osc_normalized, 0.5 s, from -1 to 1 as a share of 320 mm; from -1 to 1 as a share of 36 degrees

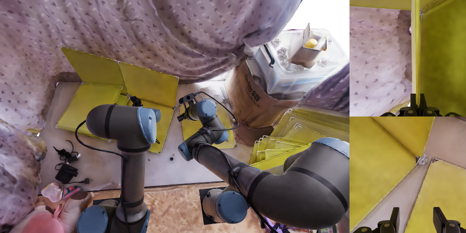R 475 -149 208, 36 16 -92, 40 -92 0, 46. L 566 289 158, 34 90 -29, -10 -27 -96, 5. Camera 64 -7 1098, 41 -8 -91, -9 -99 5

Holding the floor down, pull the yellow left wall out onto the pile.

[0.000, 0.000, 0.000, 0.000, 0.000, 0.000, -0.05, 0.022, -0.015, -0.071, -0.018, 0.005, -0.012, 0.55]
